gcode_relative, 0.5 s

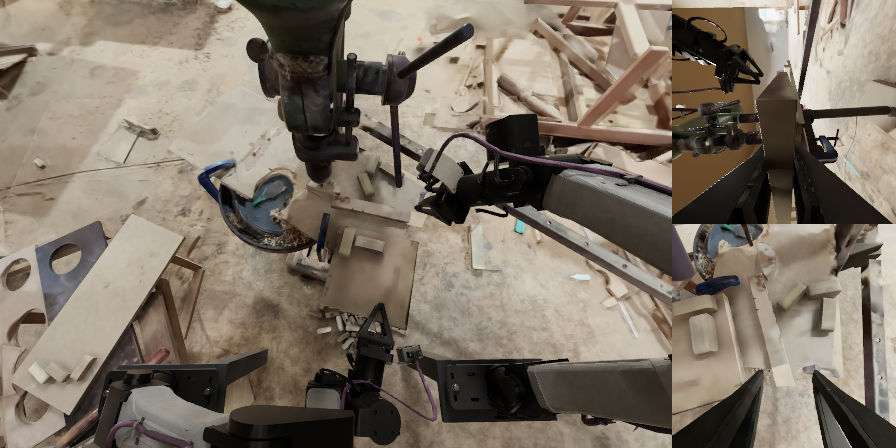R 355 -199 92, 27 50 -83, 86 -51 -3, 48. L 135 -96 25, 97 -25 -4, -4 2 -100, 18. Camera 107 -3 612, 35 -1 -94, -1 -100 1

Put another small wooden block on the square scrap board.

T1 G91 G1 X53.4 Y12.5 Z-21.4 A0.1 B0.2 C-4.3 S48.9
T2 G91 G1 X0.0 Y-0.1 Z0.9 A-0.1 B0.0 C0.1 S0.0
